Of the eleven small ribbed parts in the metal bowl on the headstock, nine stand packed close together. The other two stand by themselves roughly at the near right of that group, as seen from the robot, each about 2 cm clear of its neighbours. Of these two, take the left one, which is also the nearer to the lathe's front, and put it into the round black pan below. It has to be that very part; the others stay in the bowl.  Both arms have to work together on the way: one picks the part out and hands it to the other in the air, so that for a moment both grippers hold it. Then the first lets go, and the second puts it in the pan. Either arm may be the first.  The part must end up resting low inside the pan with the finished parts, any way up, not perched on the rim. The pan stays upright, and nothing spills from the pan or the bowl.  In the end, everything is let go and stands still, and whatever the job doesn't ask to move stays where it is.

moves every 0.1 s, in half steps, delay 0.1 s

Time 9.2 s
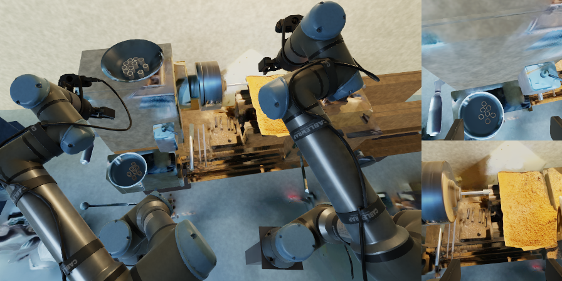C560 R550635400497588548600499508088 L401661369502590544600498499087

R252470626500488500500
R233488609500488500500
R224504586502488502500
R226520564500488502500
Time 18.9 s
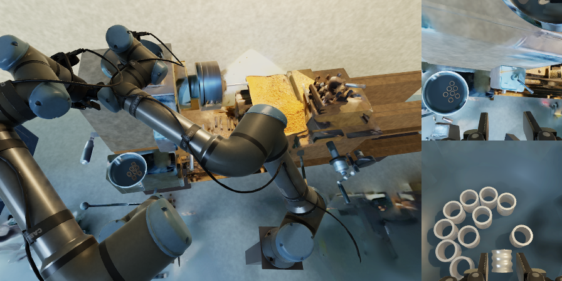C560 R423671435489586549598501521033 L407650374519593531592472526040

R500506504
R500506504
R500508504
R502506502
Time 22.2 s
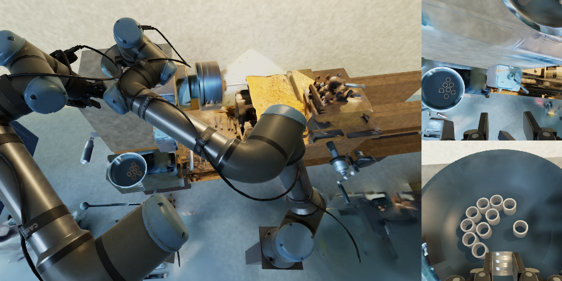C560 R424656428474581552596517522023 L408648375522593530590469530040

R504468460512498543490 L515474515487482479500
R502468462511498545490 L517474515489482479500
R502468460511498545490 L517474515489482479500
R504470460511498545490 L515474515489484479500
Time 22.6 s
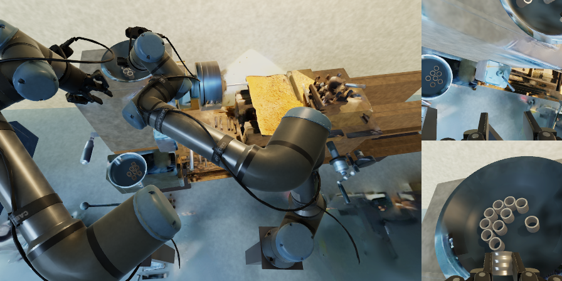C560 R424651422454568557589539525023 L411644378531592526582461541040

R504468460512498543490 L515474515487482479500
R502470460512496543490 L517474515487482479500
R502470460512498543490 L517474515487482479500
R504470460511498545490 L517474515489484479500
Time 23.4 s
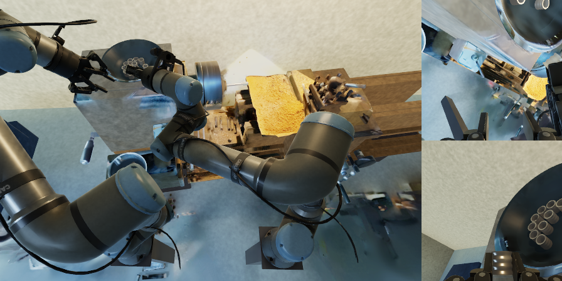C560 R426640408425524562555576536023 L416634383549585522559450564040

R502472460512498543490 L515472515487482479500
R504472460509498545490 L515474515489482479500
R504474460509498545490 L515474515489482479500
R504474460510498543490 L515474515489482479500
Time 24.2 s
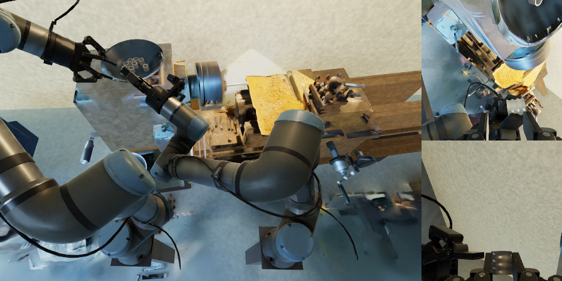C560 R428629393424473559507587549023 L422625388565573522529450581040

R501490484503498516490 L506488506496492492500
R500496494502500508490 L502494504
hold
hold
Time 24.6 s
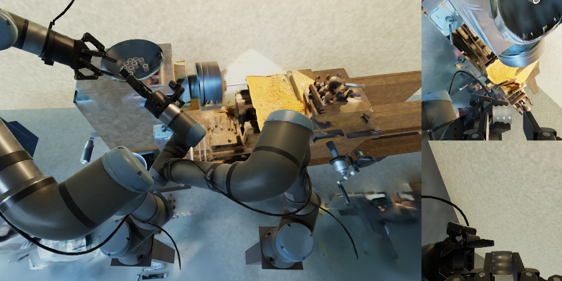C560 R428627391427464558498586551023 L423623389567570523523450584040

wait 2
R492492498
R486484495
R478476493
R478472493
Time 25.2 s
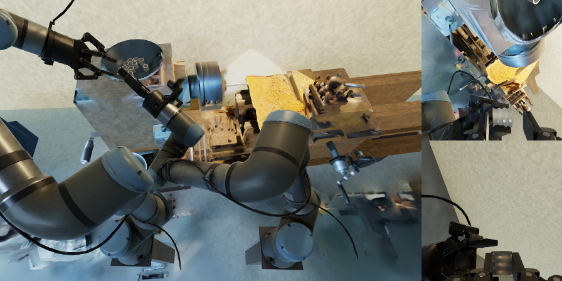C560 R426626390427464558498586551023 L423623389567570523523450584040

R482474493
R488482495
R496490498
R498494498
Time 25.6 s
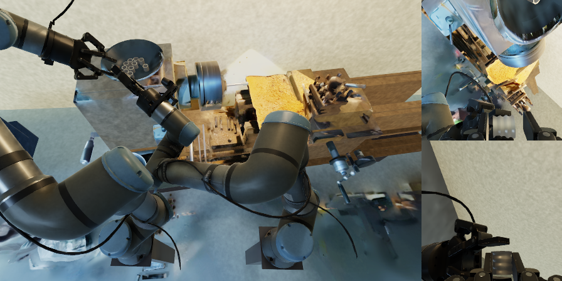C560 R423622389427464558498586551023 L423623389567570523523450584040

hold
hold
R502496500
R502496500
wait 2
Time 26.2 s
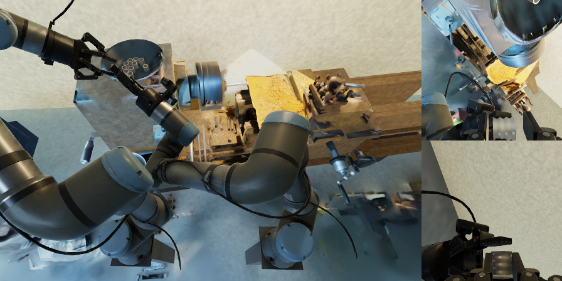C560 R423622389427464558498586551023 L423623389567570523523450584040

hold
hold
L502502498500500500460
L502502496500500500460
L502502496500500500461
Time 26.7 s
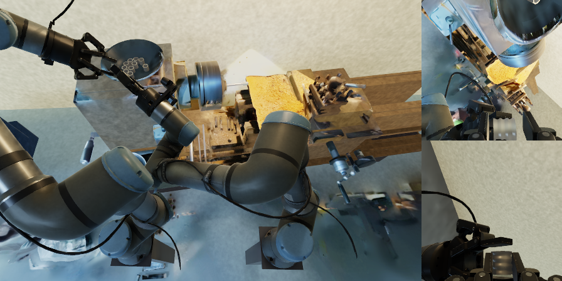C560 R423622389427464558498586551023 L423623389567570523523450584031

L502500498500500500476
L502500498500500500476
L502500498500500500476
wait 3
R500500500500500500540
R502500500500500500540
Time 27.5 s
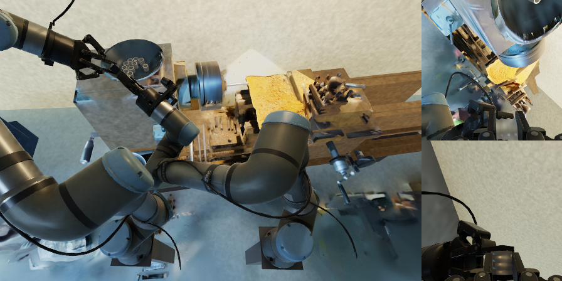C560 R423622389427463558498586551023 L423623389567570523523450584023

R512498499500500500540
R524496495500500500540
R526496496500500500540
R550472495500500500529
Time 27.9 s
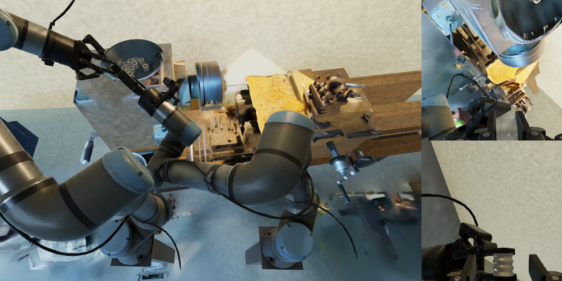C560 R426621389427463558498586551065 L423623389567570523523450584023

R574450494500500500517
R599426492
R599422492
R599418494
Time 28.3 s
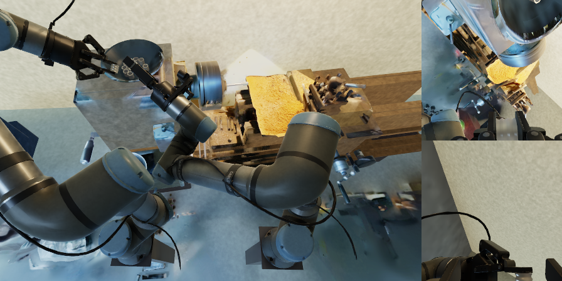C560 R441610387427463558498586551088 L423623389567570523523450584023

R600418496
R584430497
R570442496
R536470498
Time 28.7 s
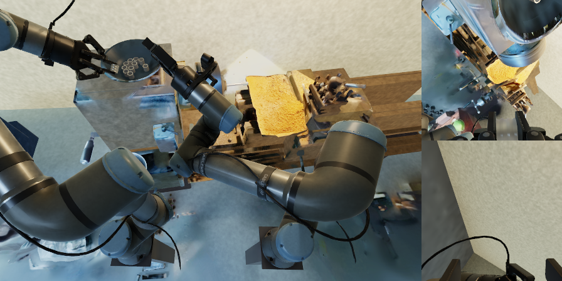C560 R456597387427463558498586551088 L423623389567570523523450584023

R516488499
hold
R498504500
hold
hold
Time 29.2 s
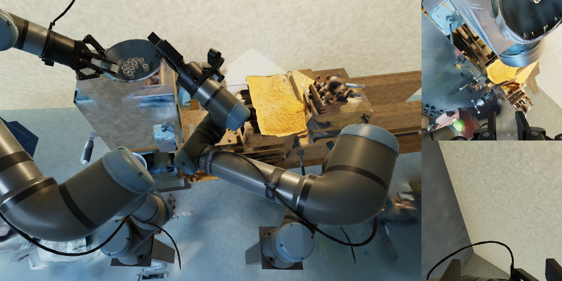C560 R459594386427463558498586551088 L423623389567570523523450584023

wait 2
L500504498500502502490
L502520494498502506490
L505540486495504512490
L505564478491504516490
L506582472491506521490
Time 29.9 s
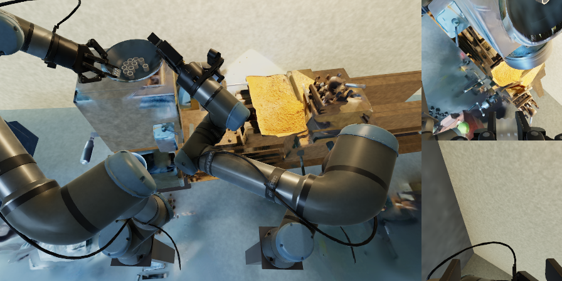C560 R459595386427463558498586551088 L423628387564574521526453584023

L506602466488506525490
L504616462488504531490
L501630456488504535490
L497640454490502539490
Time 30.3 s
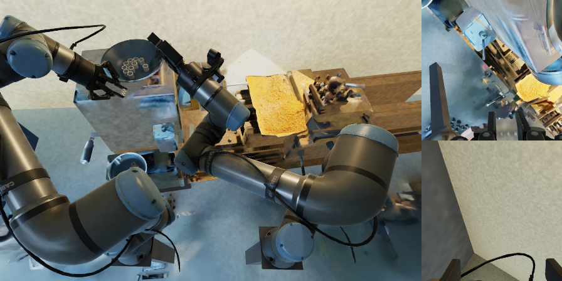C560 R459595386427463558498586551088 L424647381552585513536465586023

L495646450492500542490
L489648447495498544490
L485648445497496546490
L481646445501494546490
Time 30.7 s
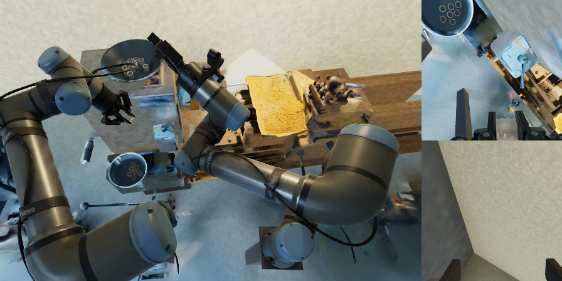C560 R459595386427463558498586551088 L423677370524597509544481588023

L481640445503490544490
L479632443507490545490
L477622443510488543490
L475612442512488539490
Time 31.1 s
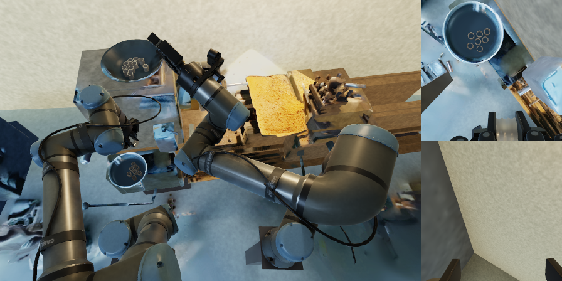C560 R459595386427463558498586551088 L420699361499599512543490590023

L475600444514486535490
L479586447516488531490
L481574451516488529490
L483560457515490523490
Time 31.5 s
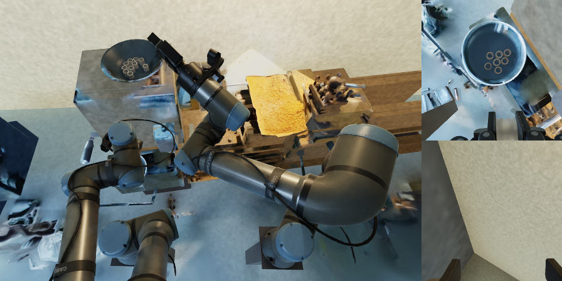C560 R459595386427463558498586551088 L416717351476595519538491592023

L484546463513490519490
L490532471509494513490
L493520484506496508490
L496508494
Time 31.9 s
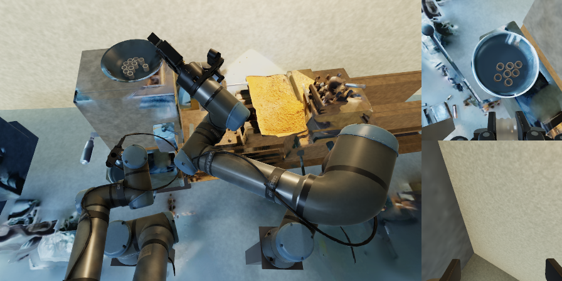C560 R459595386427463558498586551088 L413725344464590525534488593023

hold
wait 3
L498502504
L493504512500500502490
L485508523500498506490
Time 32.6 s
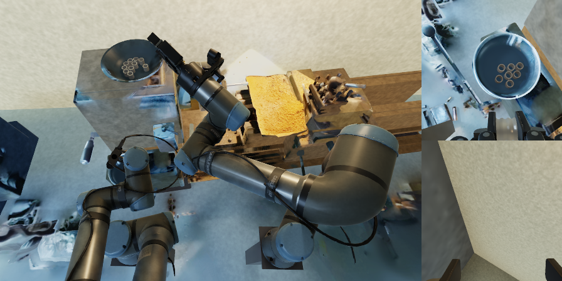C560 R459595386427463558498586551088 L413726345463590525534488593023

L478514535500498508490
L471522546499498510490
L467528554499498510490
L462536560499498512490
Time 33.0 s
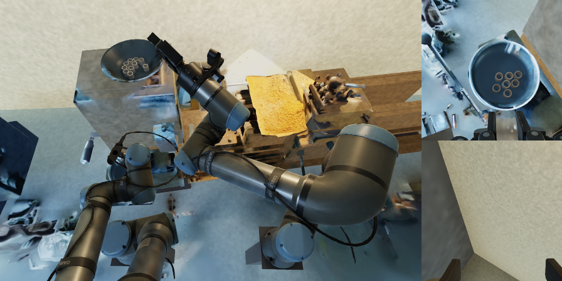C560 R459595386427463558498586551088 L409729351459588524533490594023

L460544560501496514490
L458554560501496516490
L461562554499496516490
L463570546497496516490
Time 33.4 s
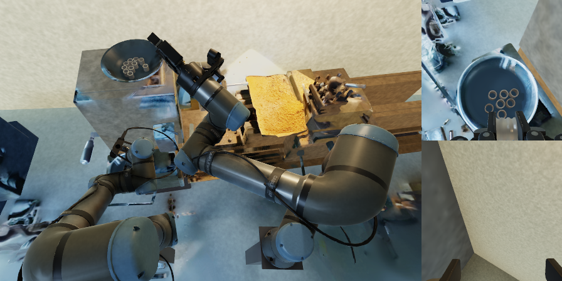C560 R459595386427463558498586551088 L401737361450584523532493594023

L464572540499496516490
L466576532501496516490
L471576522501498514490
L475576513499498514490
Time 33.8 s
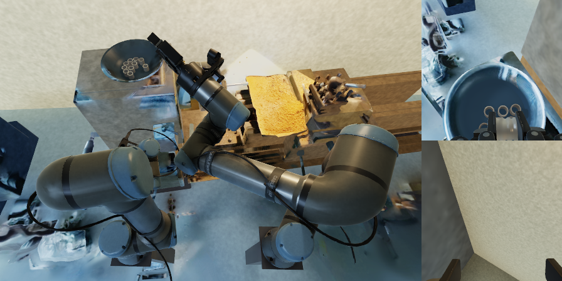C560 R459595386427463558498586551088 L395751368442578521530496595023

L478570505499496514490
L480564497499496514490
L484554493501496510490
L488544491500498508490
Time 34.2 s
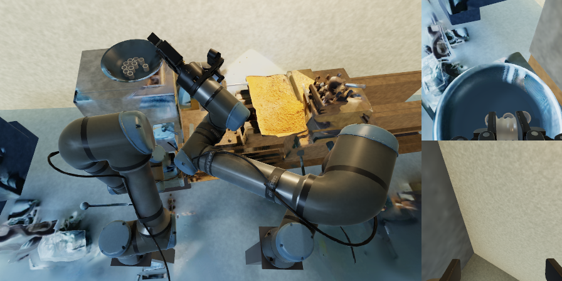C560 R459595386427463558498586551088 L391763368435573520528499596023

L492532492500498506490
L494520496
L498510500
hold
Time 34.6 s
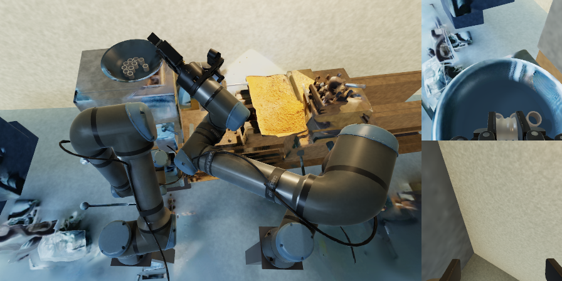C560 R459595386427463558498586551088 L390769367432571519527500596023

hold
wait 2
L490506503
L482514507
L473520508
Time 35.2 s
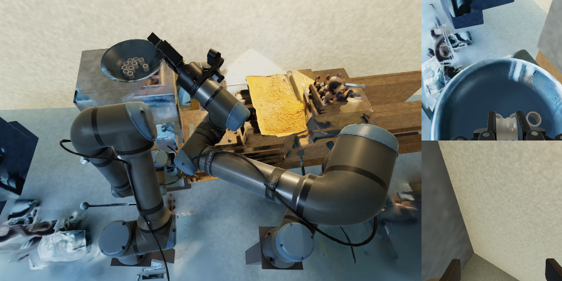C560 R459595386427463558498586551088 L389769367432571519527500596023

L473520508
L476516507
L478518507
L476518507
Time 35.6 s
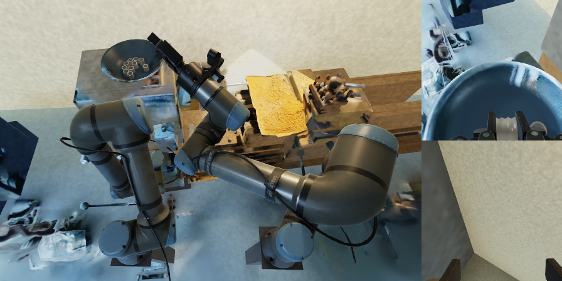C560 R459595386427463558498586551088 L384773369432571519527500596023

L474522506
L474520506
L476522507
L474520506500502500490
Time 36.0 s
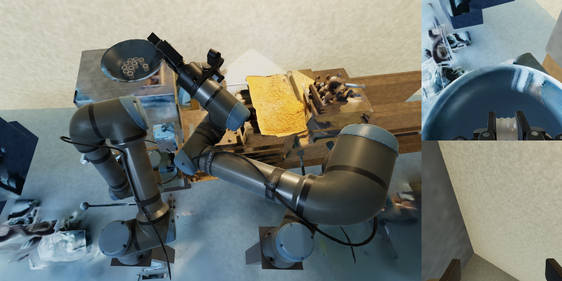C560 R459595386427463558498586551088 L380776370432571519527500596023

L474520506
L482514505
L484516505
L484520505
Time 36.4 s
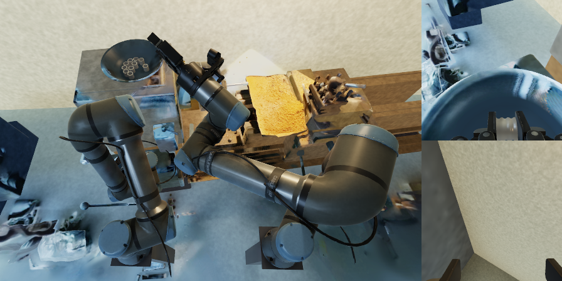C560 R459595386427463558498586551088 L376780371432571520528500596023

L480526505
L484526505
L486524503
L490522503
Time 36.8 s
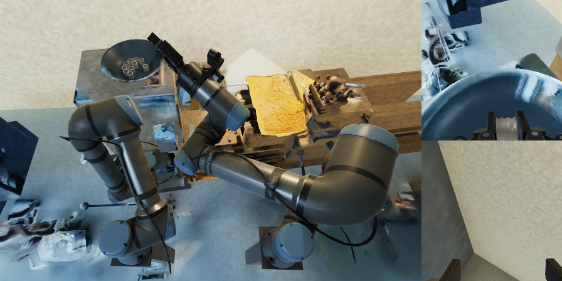C560 R459595386427463558498586551088 L373784372432571520528500596023

L492518502
L496514502
L498508500
L500504500
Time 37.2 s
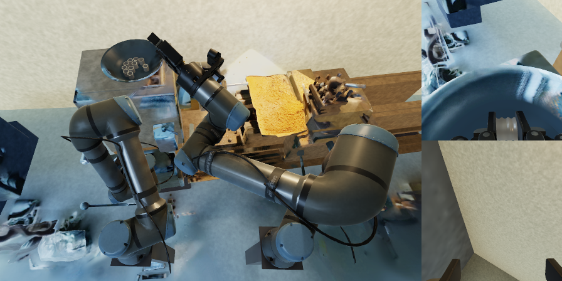C560 R459595386427463558498586551088 L372787372432571520528500596023

hold
L500500500502500500514
L500500500502500500514
L500500500500500500514
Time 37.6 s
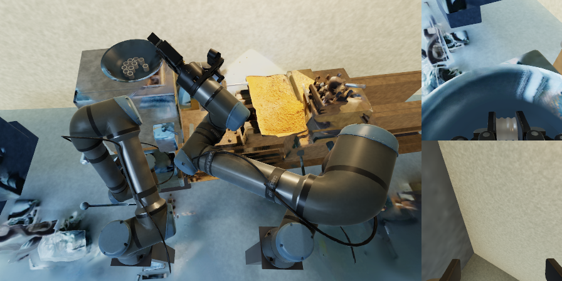C560 R459595386427463558498586551088 L372787372432571520528500596026

L500500498498500500509
L504486496
L510474497
L528454494
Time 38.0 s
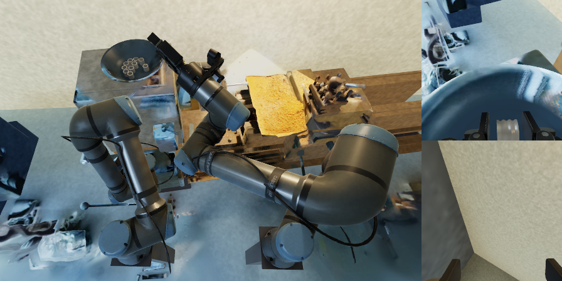C560 R459595386427463558498586551088 L372786372432571520528500596038

L541442490
L561428484
L571426480
L567434482502500500540
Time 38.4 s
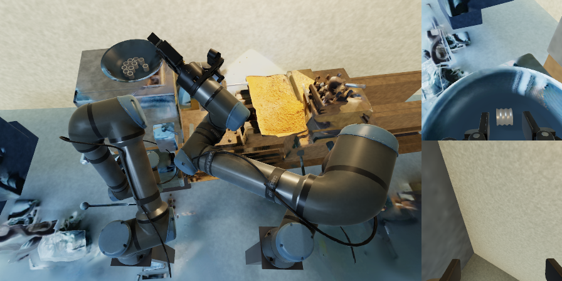C560 R459595386427463558498586551088 L380776370432571520528500596038

L555446485502500500540
L531470492500500500540
L514486497500500500536
L500500500500500500524
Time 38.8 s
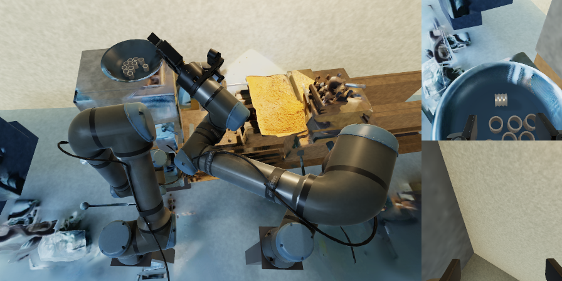C560 R459595386427463558498586551088 L389767367432571520528500596069

L500500500500500500512
hold
hold
hold
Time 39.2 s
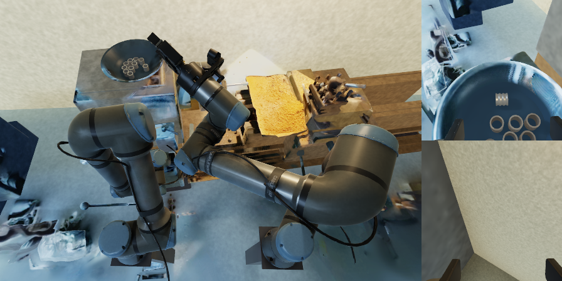C560 R459595386427463558498586551088 L389767367432571520528500596087

hold
hold
hold
hold
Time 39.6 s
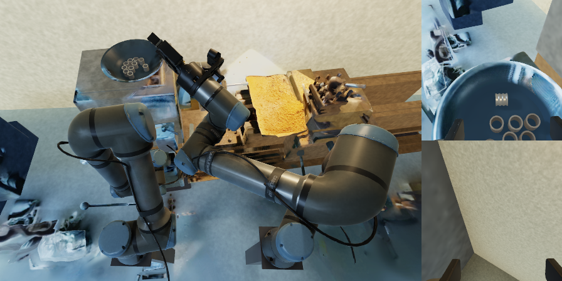C560 R459595386427463558498586551088 L389767367432571520528500596087

hold
hold
hold
hold
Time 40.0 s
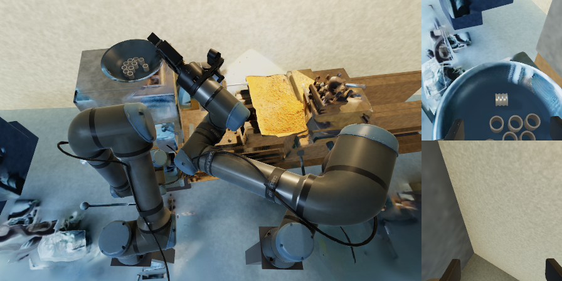C560 R459595386427463558498586551088 L389767367432571520528500596087

hold
hold
hold
hold
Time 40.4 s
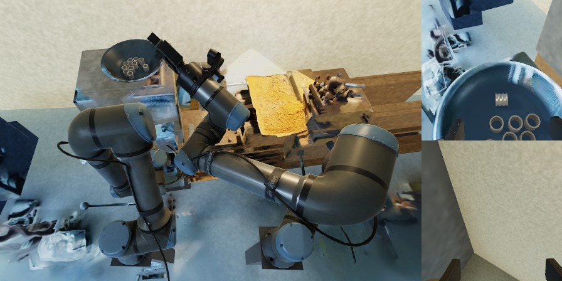C560 R459595386427463558498586551088 L389767367432571520528500596087

done
